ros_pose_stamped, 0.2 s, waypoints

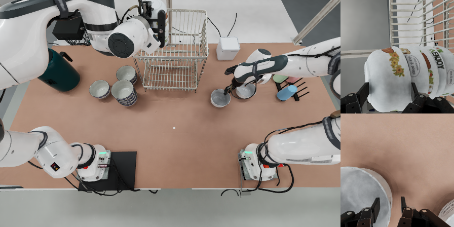R 441 -398 60, -10 17 -98, 50 -84 -20, 39. L 581 108 516, 91 -15 -40, -39 7 -92, 73. Camera -55 18 936, 36 1 -93, -1 -100 -2
right_pose: {position: {x: 0.4409, y: -0.3984, z: 0.0601}, orientation: {x: -0.959, y: -0.265, z: 0.026, w: 0.098}}
right_gripper: {position: 0.0394}
left_pose: {position: {x: 0.5808, y: 0.1078, z: 0.5155}, orientation: {x: -0.539, y: 0.639, z: -0.418, w: 0.356}}
left_gripper: {position: 0.0730}

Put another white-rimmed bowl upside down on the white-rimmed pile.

right_pose: {position: {x: 0.4379, y: -0.3985, z: 0.0621}, orientation: {x: -0.959, y: -0.265, z: 0.028, w: 0.100}}
right_gripper: {position: 0.0403}
left_pose: {position: {x: 0.5815, y: 0.1085, z: 0.5156}, orientation: {x: -0.539, y: 0.639, z: -0.417, w: 0.356}}
left_gripper: {position: 0.0332}
